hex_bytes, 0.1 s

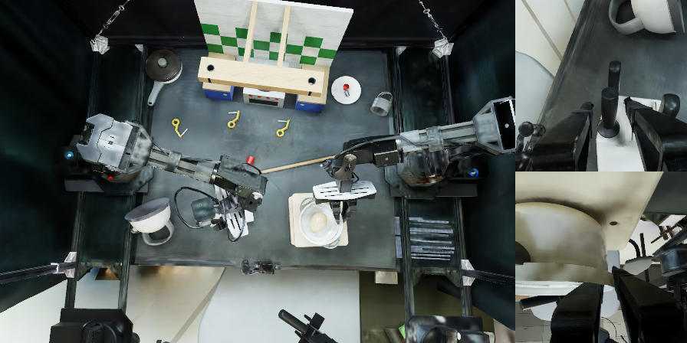R 213 865 24, 4 76 -65, 100 1 8, 6. L -123 866 21, -57 76 -31, -36 11 93, 27. Camera 1029, -1 98 18, 100 1 0

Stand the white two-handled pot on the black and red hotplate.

77E7F975C80680B7E4FFF8008008008008008008FA
